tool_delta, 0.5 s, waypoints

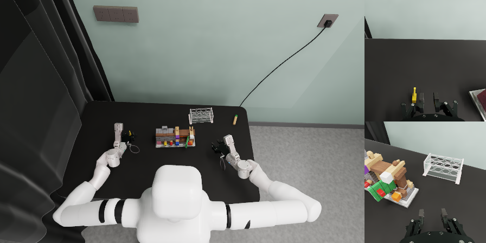R 237 1168 582, -43 42 80, 88 0 47, 33. L -297 1204 660, 17 49 86, 98 -13 -12, 19. Camera 1309, 2 85 53, 100 -3 0

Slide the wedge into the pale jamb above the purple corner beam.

R500500500500500500501 L477468535507498515501
